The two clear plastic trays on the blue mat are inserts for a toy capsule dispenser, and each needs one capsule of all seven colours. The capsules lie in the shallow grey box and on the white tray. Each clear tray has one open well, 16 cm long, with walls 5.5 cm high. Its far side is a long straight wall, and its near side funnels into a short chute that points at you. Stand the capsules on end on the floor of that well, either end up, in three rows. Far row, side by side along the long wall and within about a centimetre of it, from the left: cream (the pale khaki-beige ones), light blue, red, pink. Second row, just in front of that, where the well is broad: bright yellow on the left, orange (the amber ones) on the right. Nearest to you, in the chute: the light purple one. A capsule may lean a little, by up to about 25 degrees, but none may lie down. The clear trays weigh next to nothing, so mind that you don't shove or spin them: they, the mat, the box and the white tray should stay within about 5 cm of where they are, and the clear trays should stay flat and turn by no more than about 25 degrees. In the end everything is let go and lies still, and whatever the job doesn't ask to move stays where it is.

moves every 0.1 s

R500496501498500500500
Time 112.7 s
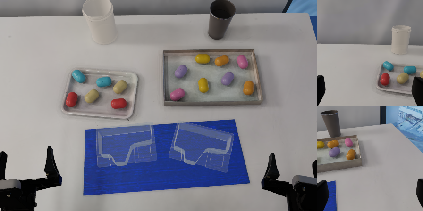C565 R583674297515528595599503483100 L421662298487512598599505513100

R500493501496500501500
R500486504493500501500
R501482506490500501500
R502478513486500502500
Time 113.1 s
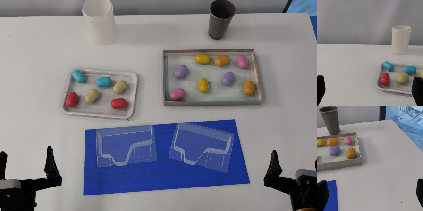C565 R583669299515536592598502483100 L421662298487512598599505513100

R503477518483501503500
R503477530479501504500
R504479539477502506500
R502486551476505508495
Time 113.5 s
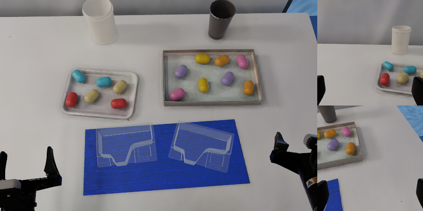C565 R584661308514557581598504480099 L421662298487512598599505513100

R500493559476507509495
R493505568477512509492
R489513573479516507492
R479524578484520504492
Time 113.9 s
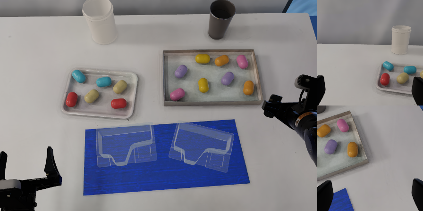C565 R580663331515578561594507467088 L421662298487512598599505513100

R473532580487523501492
R464539577494524498492
R459545572498523496492
R460546559502520495492
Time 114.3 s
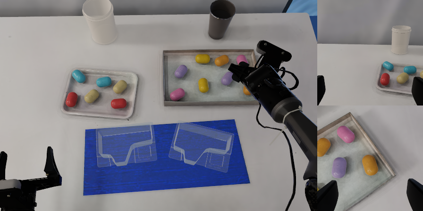C565 R567677357529582548583503444076 L421662298487512598599505513100

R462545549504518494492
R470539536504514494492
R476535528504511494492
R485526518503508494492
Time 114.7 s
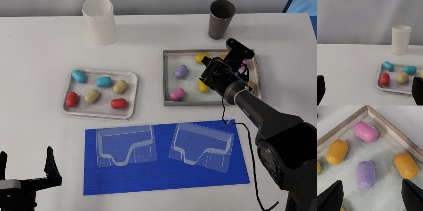C565 R556690368538579547576502435066 L421662298487512598599505513100

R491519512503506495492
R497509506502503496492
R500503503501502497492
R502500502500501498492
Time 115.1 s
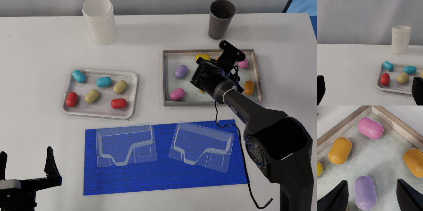C565 R553695371542577547573502432052 L421662298487512598599505513100

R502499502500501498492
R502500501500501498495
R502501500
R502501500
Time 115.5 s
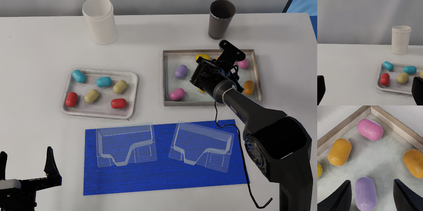C565 R553695371543577547572501431047 L421662298487512598599505513100

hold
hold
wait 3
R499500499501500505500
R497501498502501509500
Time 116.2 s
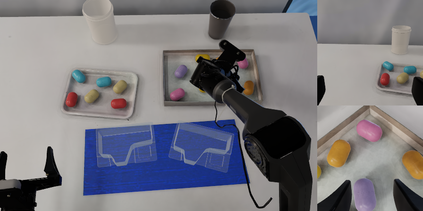C565 R553695371543577547572501431047 L421662298487512598599505513100

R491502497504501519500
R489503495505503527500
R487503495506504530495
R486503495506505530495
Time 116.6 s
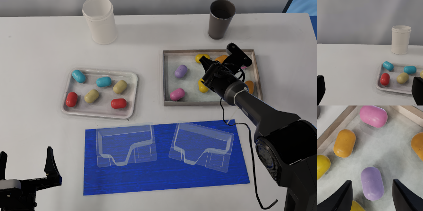C565 R550697370525583549567522429043 L421662298487512598599505513100

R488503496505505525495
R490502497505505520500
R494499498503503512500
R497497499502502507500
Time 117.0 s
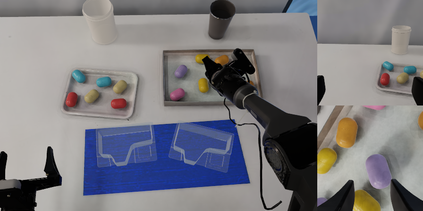C565 R547698369512585551559536427040 L421662298487512598599505513100

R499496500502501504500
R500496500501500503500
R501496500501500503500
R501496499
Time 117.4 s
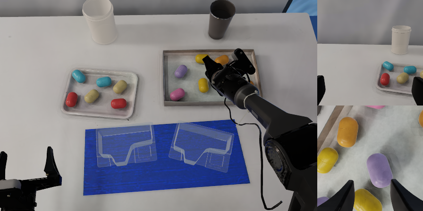C565 R547698369510585552557537427040 L421662298487512598599505513100

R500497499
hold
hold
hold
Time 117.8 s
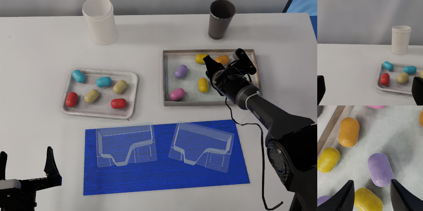C565 R547697369509585552557538427040 L421662298487512598599505513100

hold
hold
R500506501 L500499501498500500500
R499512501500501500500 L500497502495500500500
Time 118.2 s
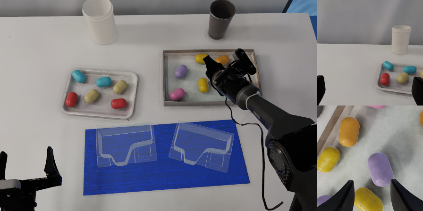C565 R547697369509585552557539428040 L421662298487512598599505513100

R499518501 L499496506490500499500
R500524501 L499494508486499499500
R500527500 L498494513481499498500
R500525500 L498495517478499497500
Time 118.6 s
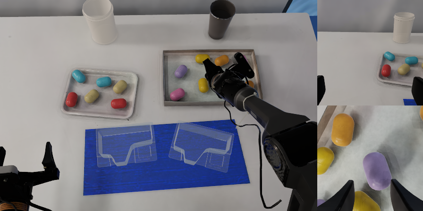C565 R547702369509584553556540427040 L421661301486526596599506513100

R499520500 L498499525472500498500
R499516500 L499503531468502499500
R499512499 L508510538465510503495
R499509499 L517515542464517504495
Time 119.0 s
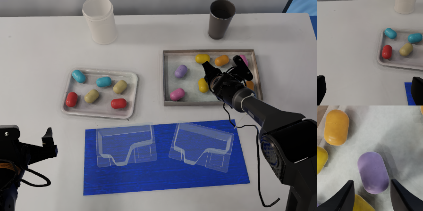C565 R547706369509584553556540427040 L420662312489561578599511505097

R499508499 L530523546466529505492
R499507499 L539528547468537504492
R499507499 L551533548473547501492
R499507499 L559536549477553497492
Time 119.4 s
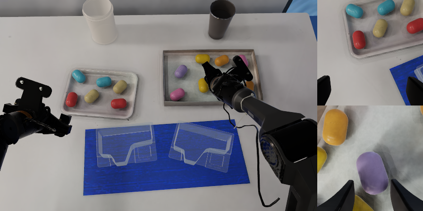C565 R547707369509585553556539427040 L431672328513586550592509461085

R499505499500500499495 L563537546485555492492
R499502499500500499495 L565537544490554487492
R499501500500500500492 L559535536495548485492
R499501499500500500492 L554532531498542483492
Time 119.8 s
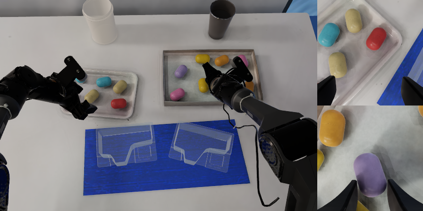C565 R548707369510584553556539427032 L449685344544587523556493417073

R499495498500500501492 L544527522500532484492
R499489497501501501492 L537524517501526486492
R496478489500503504495 L528517510501518489492
R493467482500505508495 L521512506501513491492
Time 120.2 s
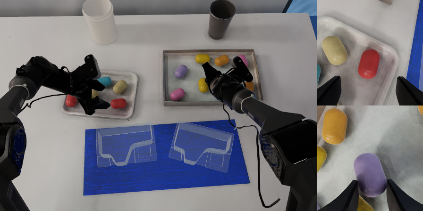C565 R547704368508584553554541427031 L458694350559581509531488406061

R487456467496508515506 L514505502500508493492
R483451454491511521500 L510501500499504495492
R476454438482513531500 L508498499499502497492
R471460427476514539500 L507497499499501497492
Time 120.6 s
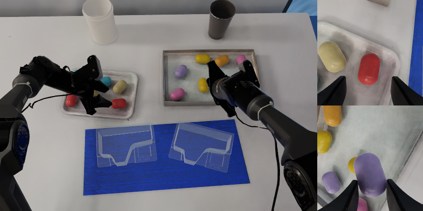C565 R541690353493590543534542416031 L460696351561579507527488405049

R466465420472512547500 L507497498499501497492
R466466419470511553500 L507498498499501498492
R467475426470511554500 L506498498499501498494
R467483433471512553500 L504499499
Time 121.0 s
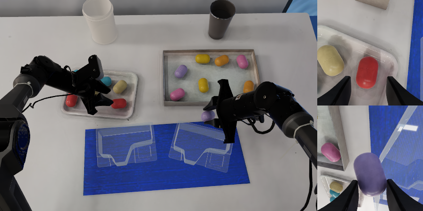C565 R532682327448584516501519402031 L461695350562578507526487404040

R471493446473514546500 L502500499
R476499457475514540500
R482500468479514532500
R486501476482513527500
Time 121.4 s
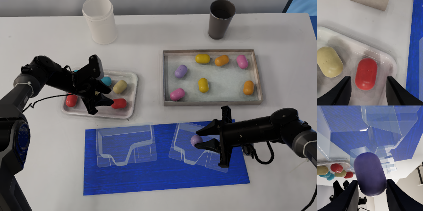C565 R525684311420560505484487402031 L462695350563577506526487404039

R490501485487511519500
R493499490490508515500
R496497496495505509500
R498496499498503506500
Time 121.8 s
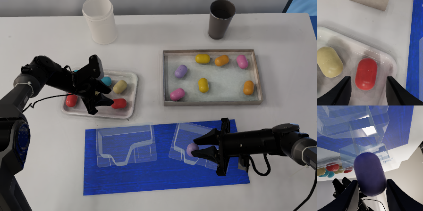C565 R523685307414551506479475406031 L462695350563577506526487404039

R499495501499502504500
R499495502499502504500
R499495501499502504500
R499495501499502503500
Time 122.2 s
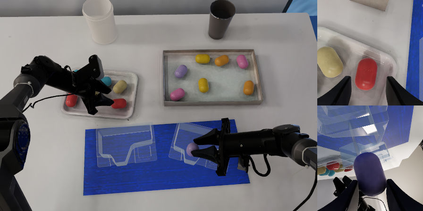C565 R523685308413549506478474406031 L462695350563577506526487404039

R499496501
R499498501
hold
hold
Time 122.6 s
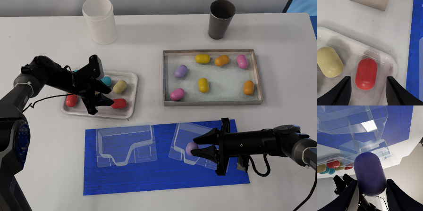C565 R523684308413548507478474406031 L462695350563577506526487404039

hold
hold
R502503499499500500500 L500507499
R503507498498500500500 L501515499
R503513498 L501523499
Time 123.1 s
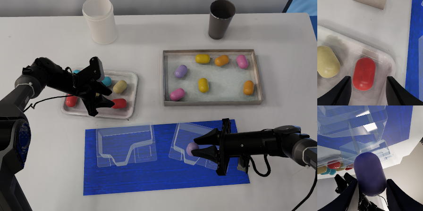C565 R523685308413548507477472407031 L462698349563577505525486404039

R501519498 L500528501500498501500
R500522498 L499527503
R500523499 L498524504
R500522500 L498517504
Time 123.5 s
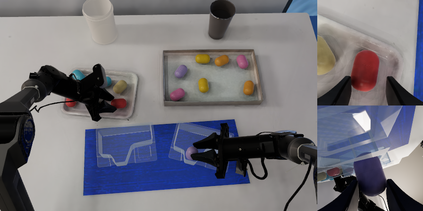C565 R523691307412547506478470407031 L462706349563577505526485405039

R500520501 L499513503
R500515501 L499507502
R500511500 L499504502
R500507499 L498502502
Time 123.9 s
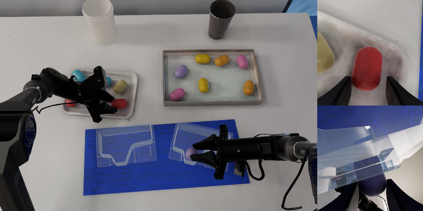C565 R523695307412547507478471407031 L462708349563577505526485405039

R500505499 L498502502
R500504499 L498502502
R500504499 L498502502
R500503499500499498514 L499501502501499501495
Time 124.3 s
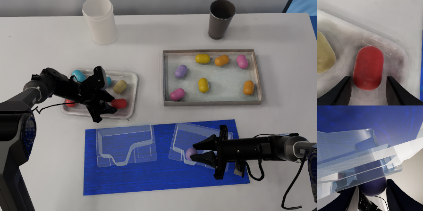C565 R524696307412548507477471407033 L462708350563578506527486405038

R500501499500499499509 L499500501501499500495
L500500501500500500492
L500499500500500500492
R500495500503498500500 L500494500501501501492
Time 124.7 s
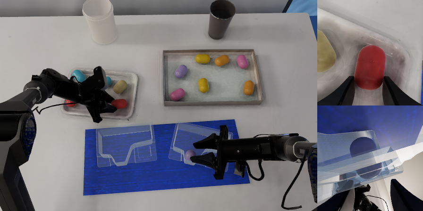C565 R524696307413548507477472407040 L462709350563578507527486405031

R500490501505498499500 L500489500503501501492
R499482508511494497500 L502479497506505506495
R498475514516490495500 L503471493508509510495
R497477525520484491500 L506467487510516519506
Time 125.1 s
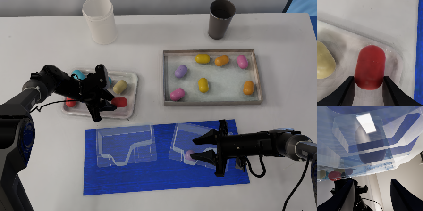C565 R523692310414550506484483403040 L463702348558581507521494403031

R496482531520480487500 L507466483512520526500
R496489540521476481500 L509464480516524535500
R496495546522474477500 L510462479520526540500
R496501553524474471506 L510460479525527541500
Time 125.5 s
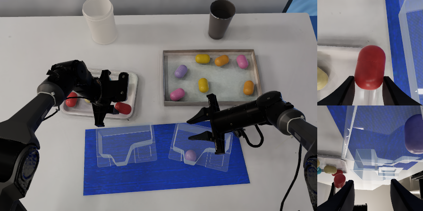C565 R521688323425566497512509401041 L468692340527596508490511401031

R497505557526475468506 L509458479529527541500
R497508565528477463500 L509464480532528540500
R497510572530478461500 L509471480533528538500
R497511577532482460500 L510479482533530535500
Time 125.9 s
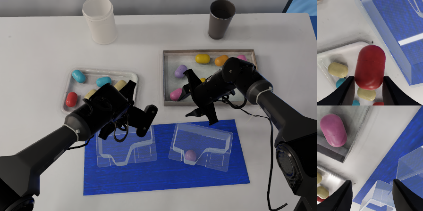C565 R518691343457590503547525415045 L473682331491593536448527419031

R497510579533485461500 L511484485533530531500
R498508574532489465500 L511491488529529526500
R498505570530491470500 L512497490525528522500
R498502559526494476500 L511502493519523517500
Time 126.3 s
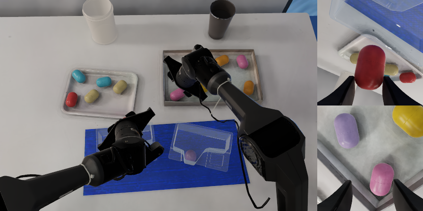C565 R516697362488596526568527432045 L475681325481576563419524446031

R497499552523495481500 L511506494515520514500
R498496540519497487500 L509505497511515510500
R498494531515498491500 L507506498508512508500
R498492520510499495500 L505503500505507505500
